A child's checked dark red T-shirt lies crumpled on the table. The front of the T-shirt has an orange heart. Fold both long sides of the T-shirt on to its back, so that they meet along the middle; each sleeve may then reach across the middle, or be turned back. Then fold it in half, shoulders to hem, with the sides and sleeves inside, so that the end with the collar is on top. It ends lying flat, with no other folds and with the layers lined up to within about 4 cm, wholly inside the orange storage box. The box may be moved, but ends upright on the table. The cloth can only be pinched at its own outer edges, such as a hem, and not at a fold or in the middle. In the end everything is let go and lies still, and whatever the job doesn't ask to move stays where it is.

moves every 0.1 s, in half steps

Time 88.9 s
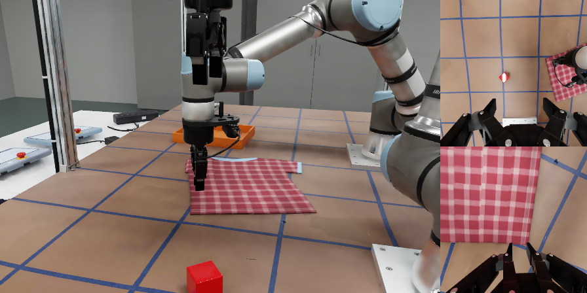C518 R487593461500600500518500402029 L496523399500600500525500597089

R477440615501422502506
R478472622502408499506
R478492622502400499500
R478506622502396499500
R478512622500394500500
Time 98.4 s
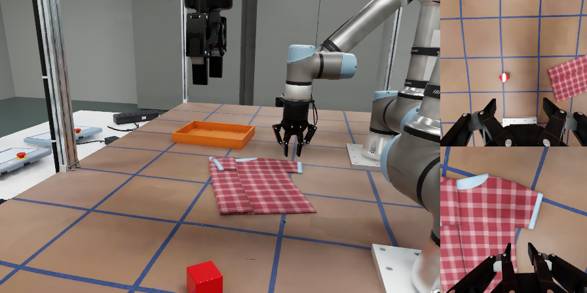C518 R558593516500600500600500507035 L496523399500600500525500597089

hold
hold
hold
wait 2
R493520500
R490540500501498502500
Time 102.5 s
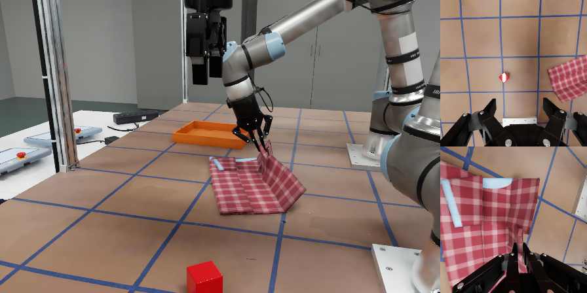C518 R533587514540592504591460508012 L496523399500600500525500597089

R407548491502500459490
R415564492504500458490
R429574495503500460490
R441580493503500460490
R459562495503500470490
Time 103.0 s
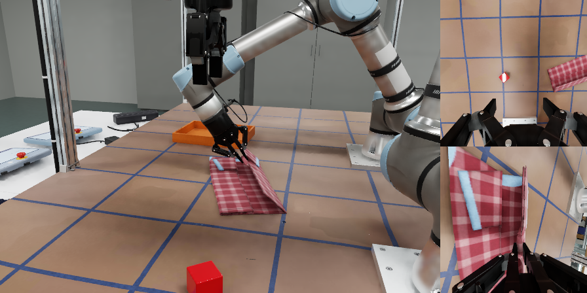C518 R521597513558581505581441507012 L496523399500600500525500597089

R475542496503500480490
R486524498502500489517
R492512499501500494517
R494506499499500498517
R497502500500500500517
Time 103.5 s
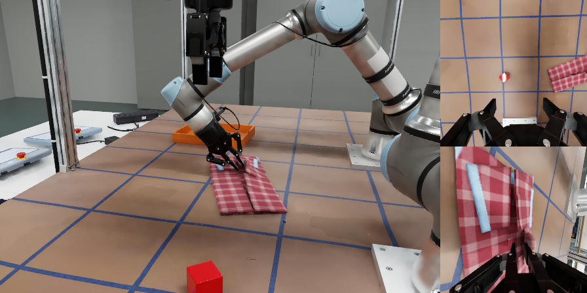C518 R518601513564577506577436506018 L496523399500600500525500597089

R497500500500500500511
hold
hold
hold
hold
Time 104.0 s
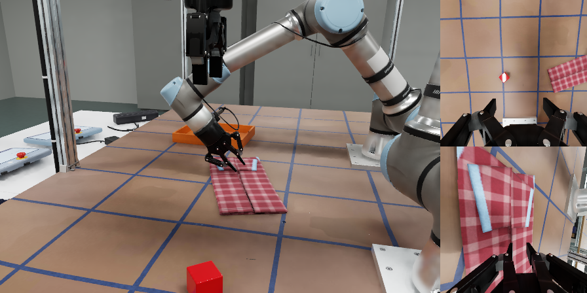C518 R518601513564577506576436507029 L496523399500600500525500597089

hold
hold
hold
hold
hold
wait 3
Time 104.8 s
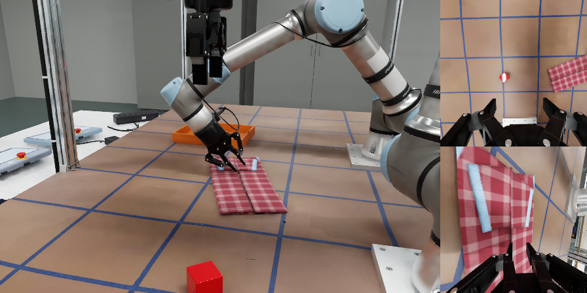C518 R518601513564577506576436506029 L496523399500600500525500597089

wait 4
R496474488
R490450475
R484418445507508507506
R480396421514518512506
R486412396526540526506
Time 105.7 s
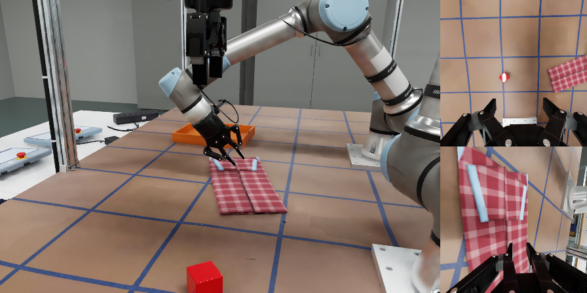C518 R516593507562578506578438502031 L496523399500600500525500597089

R496436382536556536506
R506464375542572541500
R512486373546582546500
R516500372542590548500
R517508374541594549500
